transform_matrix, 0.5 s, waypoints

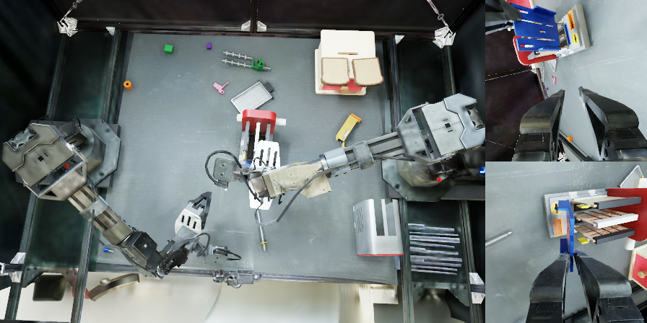R -60 -34 148, 34 8 -94, 94 -12 33, 4. L -129 99 121, 76 -42 -50, -44 22 -87, 16. Camera -277 1 1035, 26 2 -97, 4 -100 -1
right matrix: 0.085 0.937 0.340 -0.060 0.990 -0.119 0.081 -0.034 0.116 0.329 -0.937 0.148; gripper: 0.004
left matrix: -0.474 -0.445 0.760 -0.129 -0.880 0.222 -0.420 0.099 0.018 -0.868 -0.497 0.121; gripper: 0.016

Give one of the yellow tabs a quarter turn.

right matrix: 0.073 0.929 0.364 -0.051 0.991 -0.108 0.078 -0.036 0.111 0.355 -0.928 0.136; gripper: 0.000
left matrix: -0.416 -0.444 0.794 -0.126 -0.909 0.167 -0.383 0.102 0.038 -0.880 -0.473 0.114; gripper: 0.017
